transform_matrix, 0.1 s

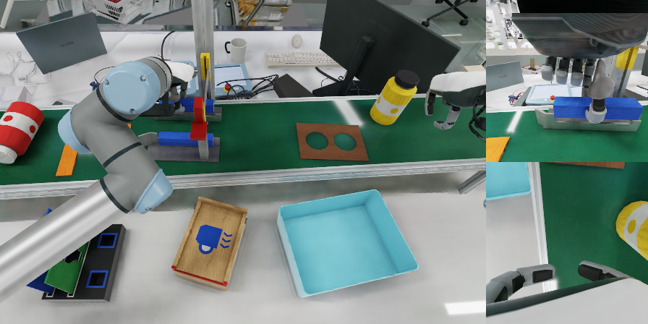R 657 -521 319, 0 0 -100, 100 3 0, 24, tips -26 99 206, -24 141 209, -33 93 138, -54 91 136, -77 93 132. L 767 131 256, -1 -12 -99, 100 -3 0, 25, tips 4 106 197, 7 150 198, 21 107 130, 41 110 127, 63 116 119. Camera 182 11 825, 56 -6 -83, -4 -100 5
right matrix: -0.030 1.000 0.001 0.657 1.000 0.030 0.000 -0.521 0.000 0.001 -1.000 0.319; gripper: 0.024; thumb: -0.026 0.099 0.206; index: -0.024 0.141 0.209; middle: -0.033 0.093 0.138; ring: -0.054 0.091 0.136; little: -0.077 0.093 0.132
left matrix: 0.033 0.999 -0.007 0.767 0.992 -0.033 -0.123 0.131 -0.124 -0.003 -0.992 0.256; gripper: 0.025; thumb: 0.004 0.106 0.197; index: 0.007 0.150 0.198; middle: 0.021 0.107 0.130; ring: 0.041 0.110 0.127; little: 0.063 0.116 0.119

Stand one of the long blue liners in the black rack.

right matrix: -0.030 1.000 0.002 0.657 1.000 0.030 0.000 -0.521 0.000 0.002 -1.000 0.319; gripper: 0.028; thumb: -0.026 0.100 0.206
left matrix: -0.024 0.998 -0.051 0.749 0.998 0.020 -0.062 0.135 -0.061 -0.052 -0.997 0.261; gripper: 0.001
